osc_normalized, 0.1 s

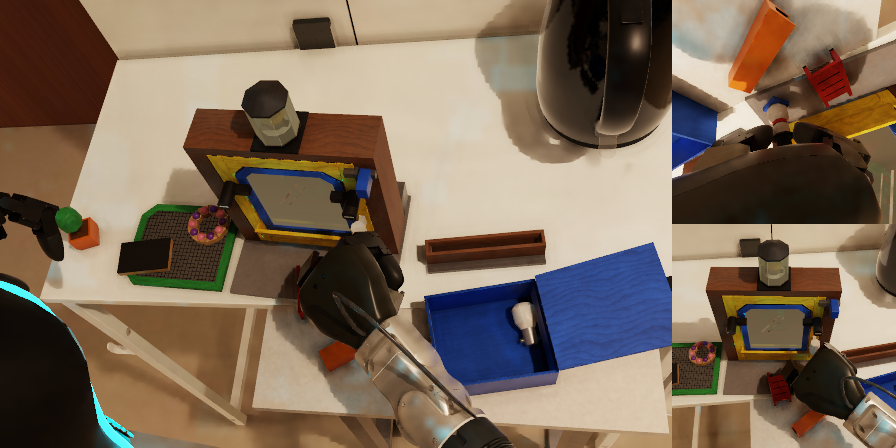R 295 -30 51, 53 5 -84, 26 94 22, 19, tips -30 70 126, -26 97 121, -56 44 54. L 212 268 170, -16 -32 -94, 91 -41 -2, 31, tips 7 66 131, 4 106 135, 43 41 59. Camera 22 -196 708, 44 27 -86, 21 -96 -20

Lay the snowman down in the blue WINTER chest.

[-0.009, -0.011, 0.053, -0.013, 0.019, 0.005, 1.00, 0.000, 0.000, 0.000, 0.000, 0.000, 0.000, 0.000, 0.000, 0.000, 0.000, 0.000, 0.000, 0.000, 0.000, 0.000, 0.44, 0.000, 0.000, 0.000, 0.000, 0.000, 0.000, 0.000, 0.000, 0.000]
